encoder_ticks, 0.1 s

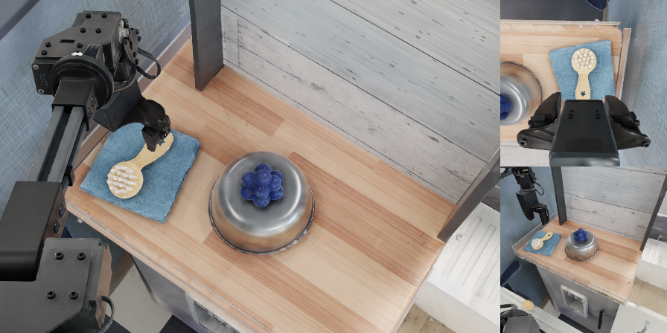R joints 34 14 10 1 65 -149, 285 188 106, 1 -1 -100, -4 100 -1, 55. Camera 80 -107 779, 32 23 -92, 58 -81 0
2440,2209,2158,2055,2786,350,55

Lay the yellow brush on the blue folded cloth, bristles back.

done
